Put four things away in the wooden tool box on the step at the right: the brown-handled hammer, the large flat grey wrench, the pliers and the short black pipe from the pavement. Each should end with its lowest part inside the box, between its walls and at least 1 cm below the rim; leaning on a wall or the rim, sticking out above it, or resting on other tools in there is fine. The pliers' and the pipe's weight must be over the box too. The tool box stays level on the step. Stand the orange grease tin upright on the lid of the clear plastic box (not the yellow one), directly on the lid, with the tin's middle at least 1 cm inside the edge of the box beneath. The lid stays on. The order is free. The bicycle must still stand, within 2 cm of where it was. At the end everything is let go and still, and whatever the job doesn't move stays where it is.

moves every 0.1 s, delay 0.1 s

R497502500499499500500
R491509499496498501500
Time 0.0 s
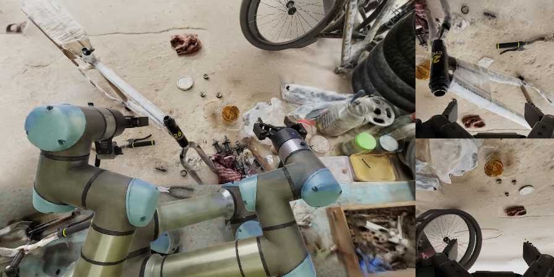C568 R559645331497556583400498498087 L442642326501587549400503498088

R482518497492496501500
R474527495489495501500
R469531494487494500500
R468533493486494499500
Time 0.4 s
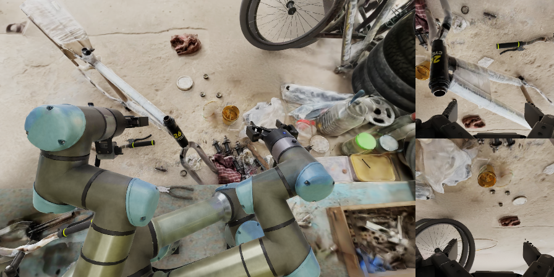C568 R552651330493564577400497493087 L442642326501587549400503498088

R468532493486494497500
R470529493488496496500
R473525494491497495500
R478519495494498495500
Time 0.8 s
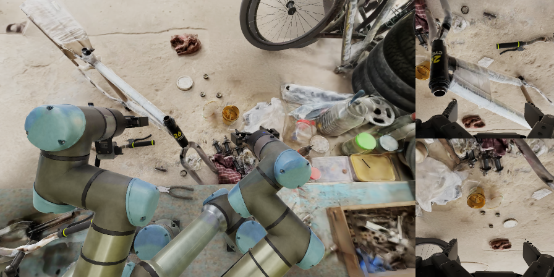C568 R541662327491576565401499487087 L442642326501587549400503498088

R483514497496499496500
R489508499498500497500
R495505500
R499502500
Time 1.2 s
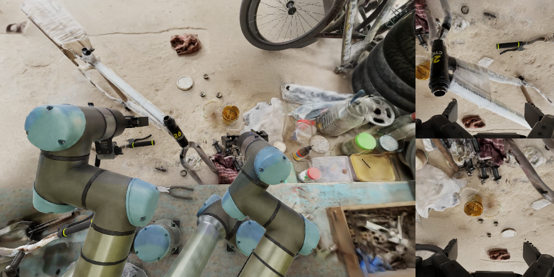C568 R535667326494579561401504486087 L442642326501587549400503498088

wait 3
R500500501499500501500
R502500505498500501500
R505499511496500502500
R509499517495501502500
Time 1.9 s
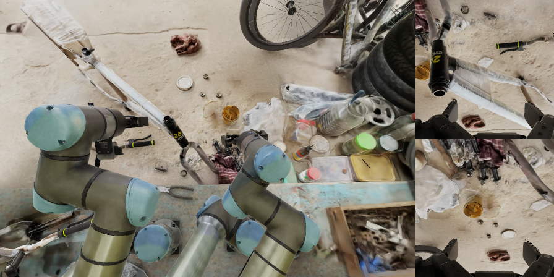C568 R535667327493580560401502486087 L442642326501587549400503498088

R511500524494501503500
R513504531492501502500
R514508538490501503500
R515514544489502502500
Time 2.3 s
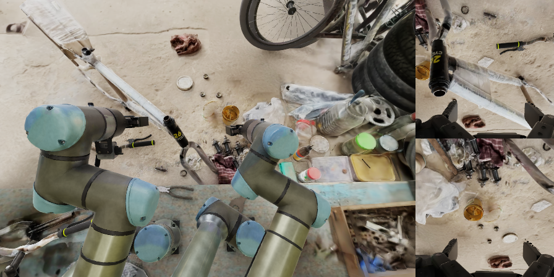C568 R539668336491585553401498487087 L442642326501587549400503498088

R514521550489502502500
R512530556488502501500
R509538560487502501500
R505548563487502501500
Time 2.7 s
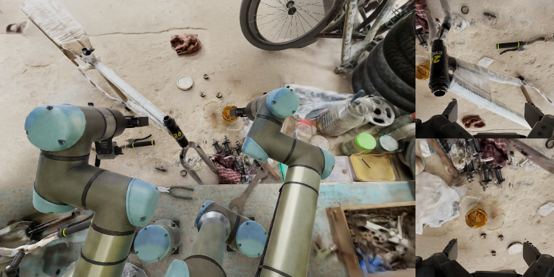C568 R544677355490591540401493490087 L442642326501587549400503498088

R501557563487502500500
R496567562487502499500
R492573558487501497500
R487579553488501497500
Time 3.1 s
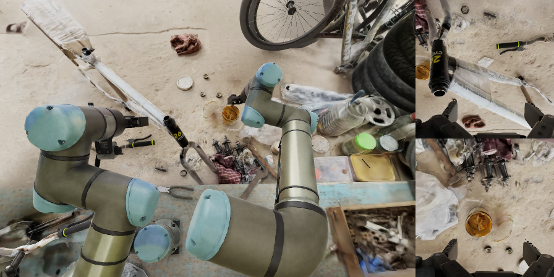C568 R545698377491597524401492494087 L442642326501587549400503498088

R484582547489501497500
R482583540490501497500
R481580533491501496500
R481575526492500496500
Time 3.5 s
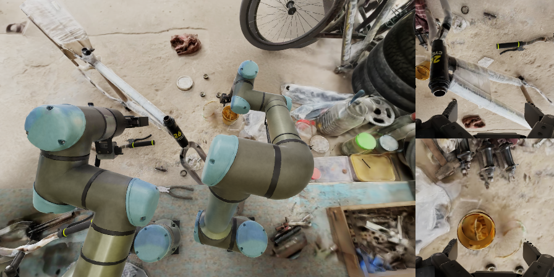C568 R539728393495599510400495496087 L442642326501587549400503498088

R482567519493500496500
R485556513494500497500
R488542509496500497500
R493525505
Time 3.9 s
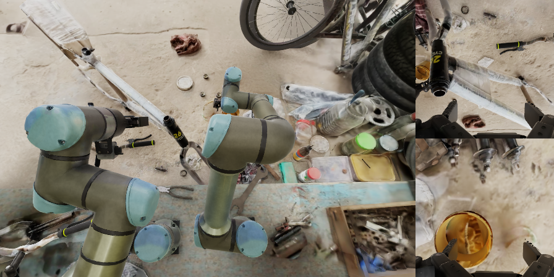C568 R533752400499600501400499496087 L442642326501587549400503498088

R497511503
R499502502
R499500501
hold
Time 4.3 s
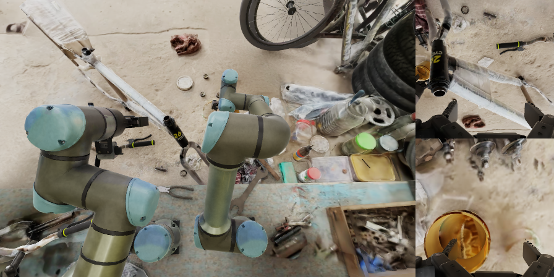C568 R532756401500600500400500496087 L442642326501587549400503498088

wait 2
R501503505500500500462
R501505509500500500462
R502505509500500500463
R501506504500500500478
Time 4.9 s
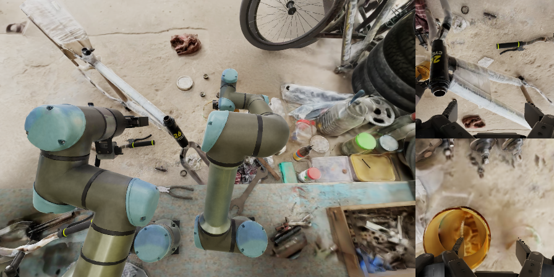C568 R532757403500600500400500496064 L442642326501587549400503498088

R501508501500500500493
R500510501
R500510500
R500509500
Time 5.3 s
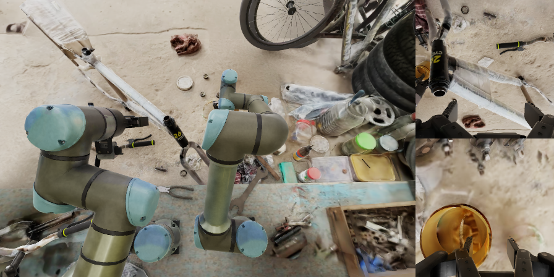C568 R532760404500600500400500496050 L442642326501587549400503498088

R500508499
R500507499
R500506499
R500506500
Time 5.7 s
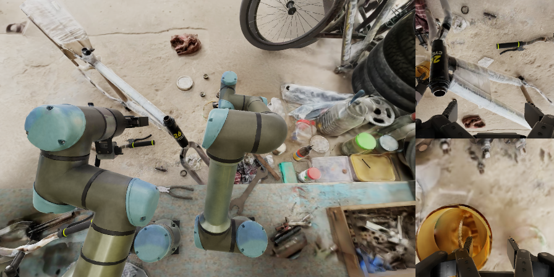C568 R532762404500600500400500496050 L442642326501587549400503498088

R500506500
R500505499
R500504500
R500504499
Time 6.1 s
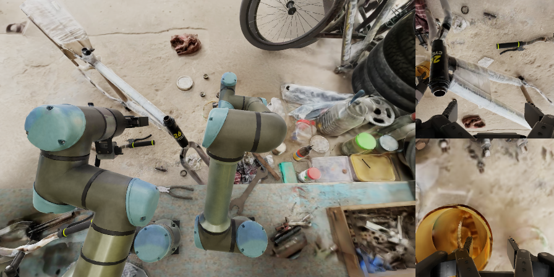C568 R532764404500600500400500496050 L442642326501587549400503498088

R500504500
R500503500
R500503500
R501503500
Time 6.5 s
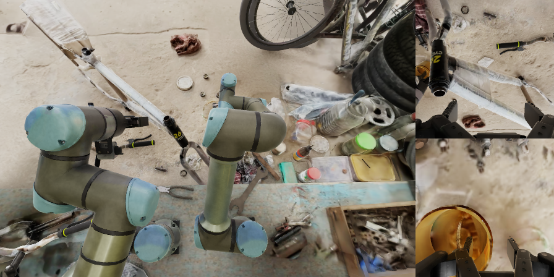C568 R532765404500600500400500496050 L442642326501587549400503498088

R500503500
R500503500
R500503499
R500503500
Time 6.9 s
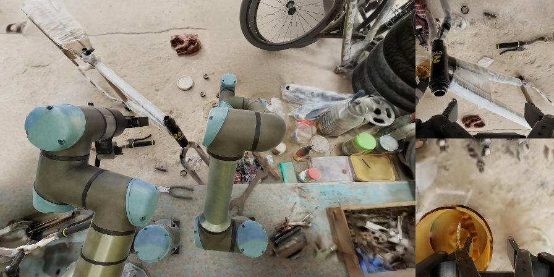C568 R532766404500600500400500496050 L442642326501587549400503498088

R500503499
R500504500
R500502500
R500502500
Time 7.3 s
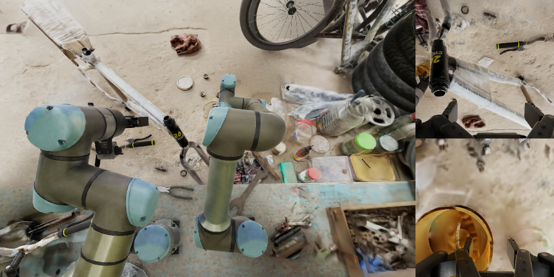C568 R532767403500600500400500496050 L442642326501587549400503498088

hold
hold
hold
R500500500500500500460
R500500500500500500460
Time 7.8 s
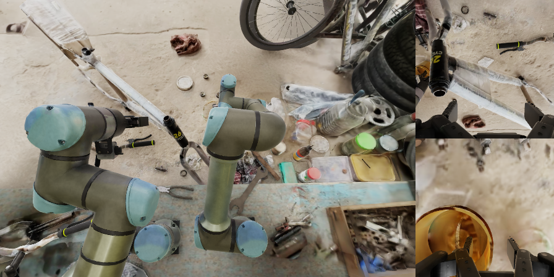C568 R532768403500600500400500496049 L442642326501587549400503498088

R500500500500500500460
R500500500500500500466
R500500500500500500481
R500500500500500500492
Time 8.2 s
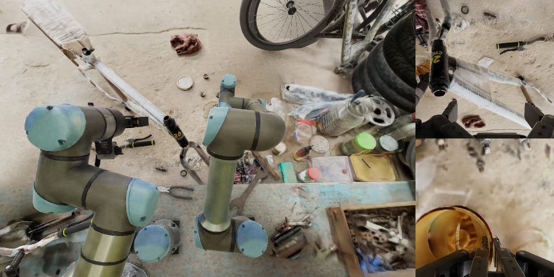C568 R532768403500600500400500496007 L442642326501587549400503498088

R500500500500500500495
R500500500500500500495
R500500500500500500495
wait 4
R500494500
R500488500
R500482500
R501480502
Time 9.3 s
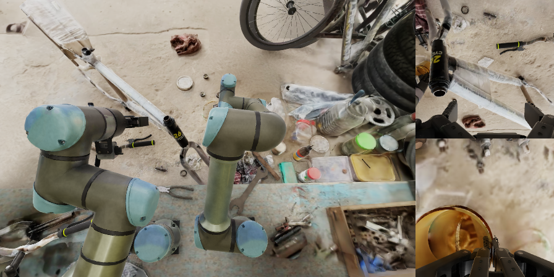C568 R532766403500600500400500496005 L442642326501587549400503498088

R501480502
R500481501
R500486501
R500493501
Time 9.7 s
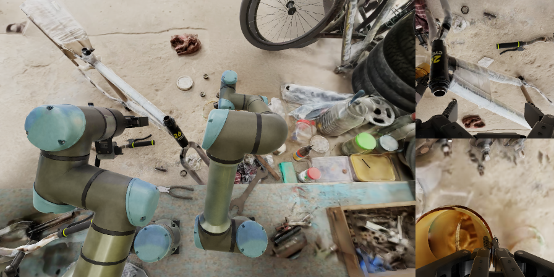C568 R532760403500600500400500496005 L442642326501587549400503498088

R500497501
R501497501
R501497501
R500497501
R500498501
hold
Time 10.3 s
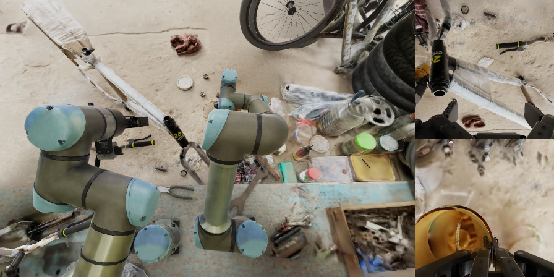C568 R532759403500600500400500496005 L442642326501587549400503498088

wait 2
R501497504
R503492514
R505485527
R508479539500501500495
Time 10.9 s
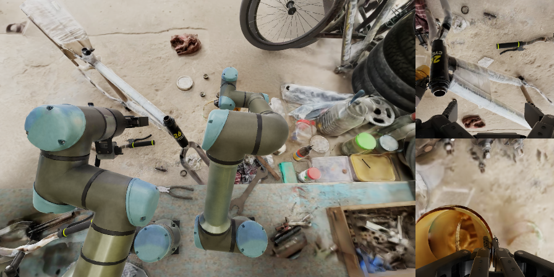C568 R533756407500600501400500496005 L442642326501587549400503498088

R510472547
R512465553501501500495
R513459555
R514455553502501500495
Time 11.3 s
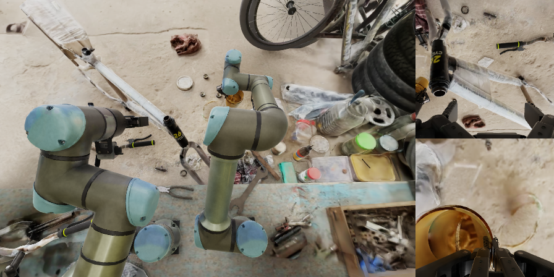C568 R537744424500600502400500497005 L442642326501587549400503498088

R514452549
R513453543
R511454536501500500495
R510459528
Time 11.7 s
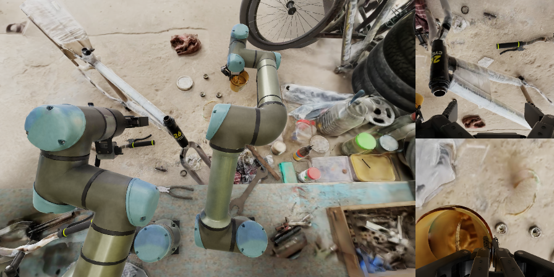C568 R542726442500600504400500498005 L442642326501587549400503498088

R508466520
R506475514
R504487507
R502497503
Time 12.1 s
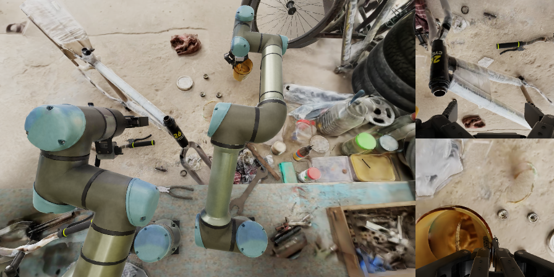C568 R544713449500600505400501498005 L442642326501587549400503498088

R501503501
R500504500
R500504500
R500504500
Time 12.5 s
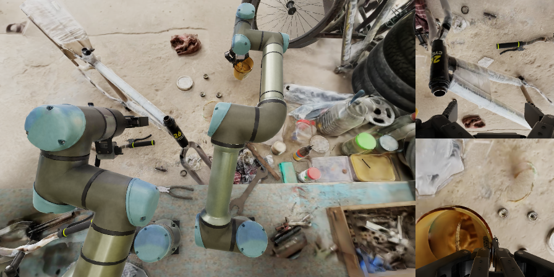C568 R545712450500600505400501498005 L442642326501587549400503498088

R500504500
R500503500
hold
hold
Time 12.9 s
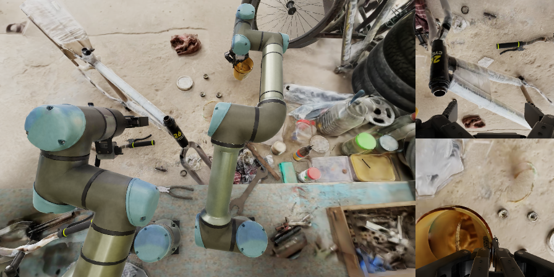C568 R545712450500600504400500498005 L442642326501587549400503498088

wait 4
R509502498501502500495
R536505494500505500495
R576509485500510500495
R615510473500514500495
R642516455500518500495
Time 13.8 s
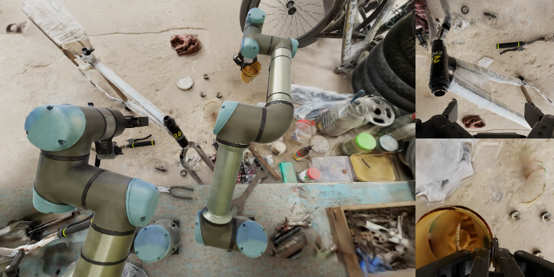C568 R562716446500600504400500506005 L442642326501587549400503498088

R597510466500512500495
R605512451499514500495
R621516429499517500495
R609514434499516500495
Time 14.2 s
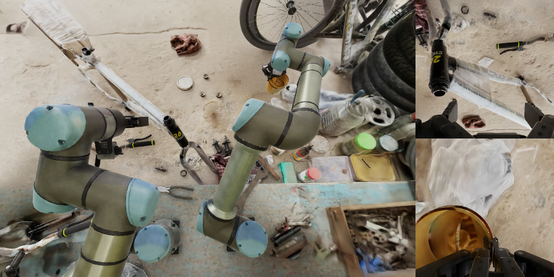C568 R603722429501600503403500524005 L442642326501587549400503498088

R601515422500517500495
R603518402500519500495
R592516410500517500495
R575514407500516500495
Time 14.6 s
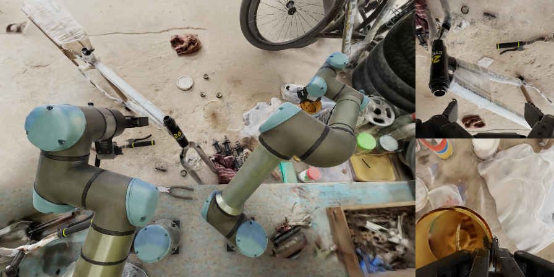C568 R644730396500600501412500547005 L442642326501587549400503498088

R570516393500517500495
R561515403499516500495
R543512411499514500495
R535512411500514500495
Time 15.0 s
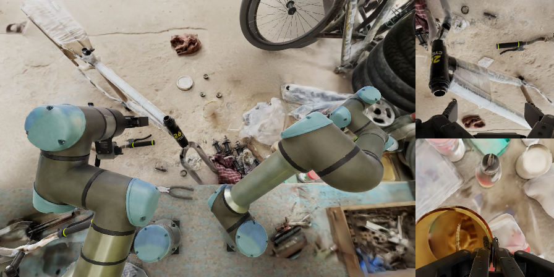C568 R666736363500600500422500562005 L442642326501587549400503498088

R539516386500517500495
R522511416500513500495
R510506448500508500495
R504501478500504500495
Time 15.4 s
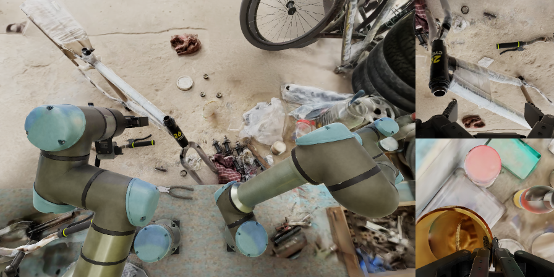C568 R676742329499600500434500575005 L442642326501587549400503498088

R501498495
R501497501
R501497501
R501497501
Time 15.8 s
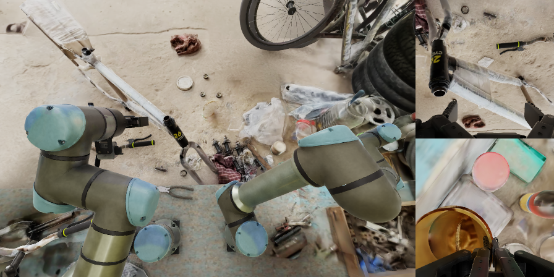C568 R677742326499600500436500577005 L442642326501587549400503498088

R500498500
R500498500
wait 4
R500504500
R500508500
R500512500
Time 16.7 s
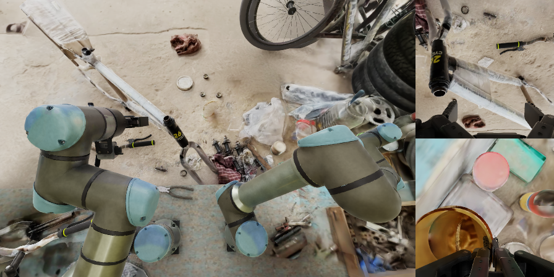C568 R677742326500600500436500577005 L442642326501587549400503498088

R499513500
R499512500
R499511500
R499509500
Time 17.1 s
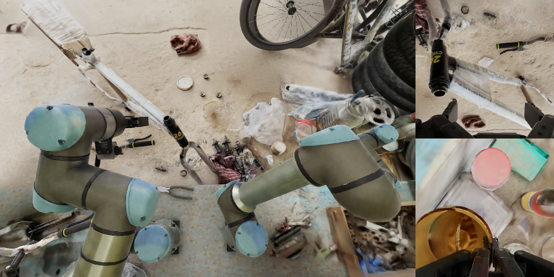C568 R677745326500600500436500577005 L442642326501587549400503498088

R500509500
R500508500
R499509499
R499507499
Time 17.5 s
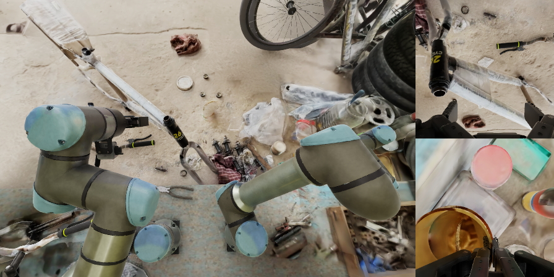C568 R677748326500600500436500577005 L442642326501587549400503498088

R499507499
R500507500
R500507500
R499507499
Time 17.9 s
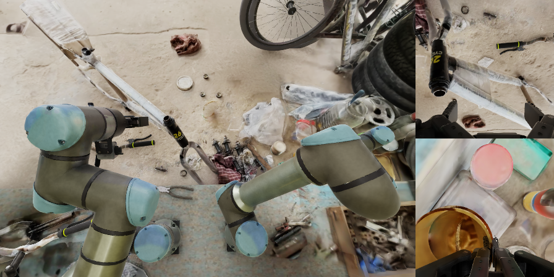C568 R677749326500600500436500577005 L442642326501587549400503498088

R499505499
R499505499
R500505500
R500506500
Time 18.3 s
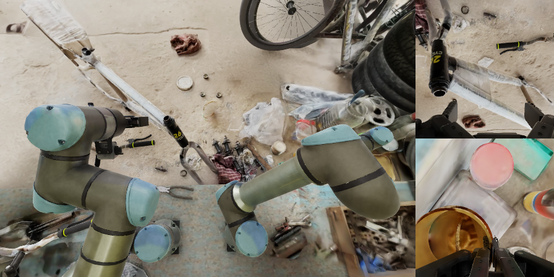C568 R677750326500600500436500577005 L442642326501587549400503498088

R500506500
R500505500
R499505499
R499505499
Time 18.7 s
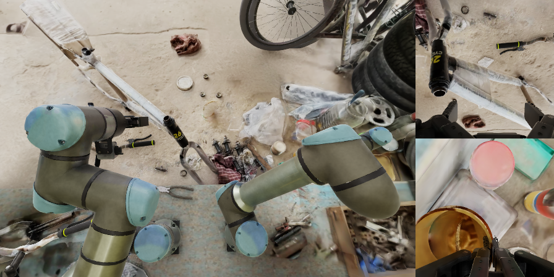C568 R677751326500600500436500577005 L442642326501587549400503498088

R499506499
R500506500
R500505500
R500503499
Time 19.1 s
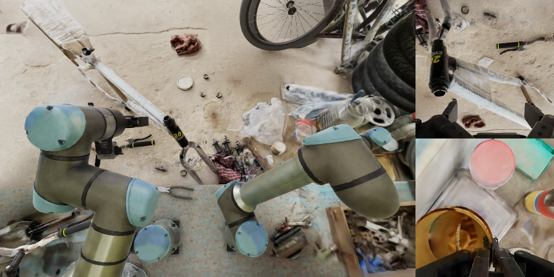C568 R677752326500600500436500577005 L442642326501587549400503498088

hold
hold
hold
hold
hold
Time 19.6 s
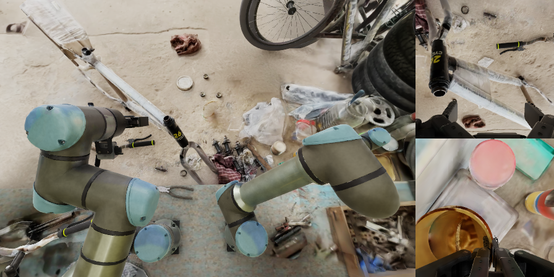C568 R677753326500600500436500577005 L442642326501587549400503498088

hold
R500500500500500500540
R500500500500500500540
R500499500500500500540
R500498500500500500533
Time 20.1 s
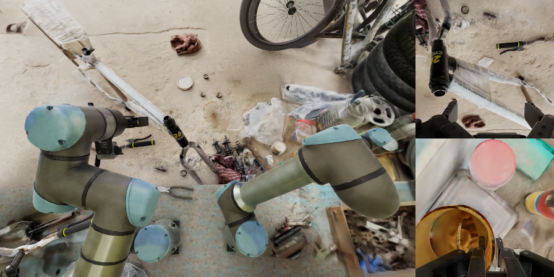C568 R677753326500600500436500577022 L442642326501587549400503498088

R500492500500500500521
R500486500500500500510
R500481501
R500481501
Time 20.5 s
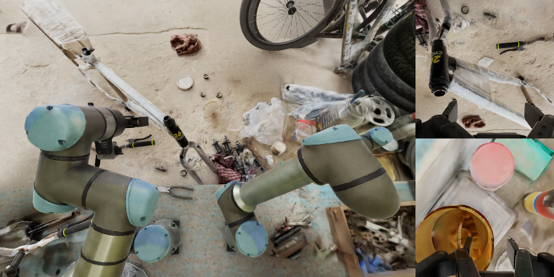C568 R677750326499600500436500577049 L442642326501587549400503498088

R500482501
R500482500
R500481500
R500481500
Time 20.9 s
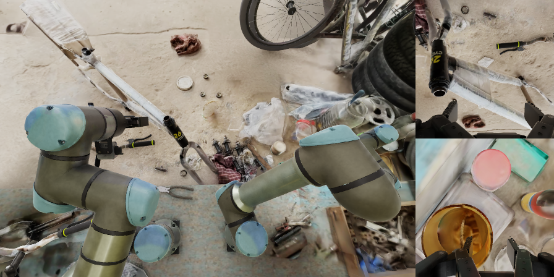C568 R677744326499600500436500577050 L442642326501587549400503498088

R500487501
R500494501
R500498501
hold
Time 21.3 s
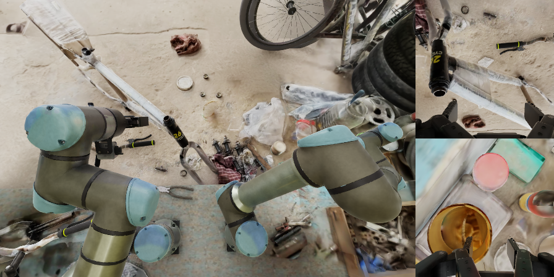C568 R677741326499600500436500577050 L442642326501587549400503498088

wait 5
R496496498500500500508 L500495500
R492492496500500500508 L500489500
R487490494500500500508 L500485500
R487491494 L500485500
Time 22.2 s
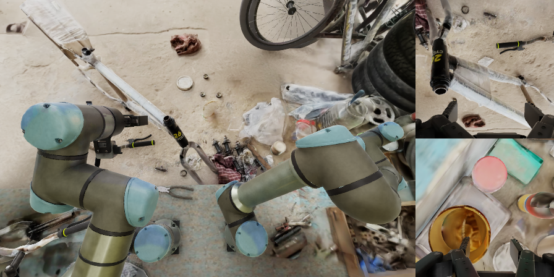C568 R675739325500600500436500577057 L442640326501587549400503498088

R487491494 L500485500
R488491494 L500485500
R488492494 L500486500
R488492494 L500486500
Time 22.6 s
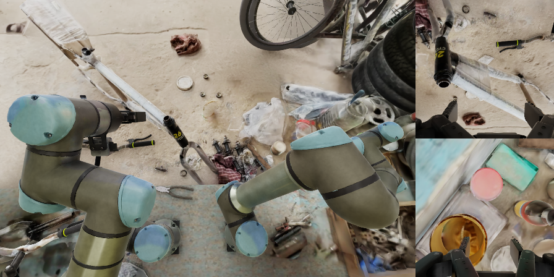C568 R671735323500600500436500577058 L442635325501587549400503498088

R488491494 L500485500
R488491494 L500485501
R488491494 L500485501
R487491494 L500485500
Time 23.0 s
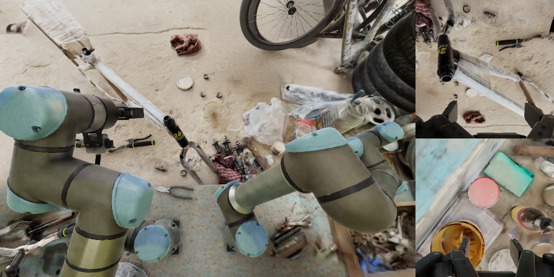C568 R666731322500600500436500577058 L442630326501587549400503498088

R487490494 L500485500
R488492494 L500486500
R489492494 L500486500
R488492494 L500486500
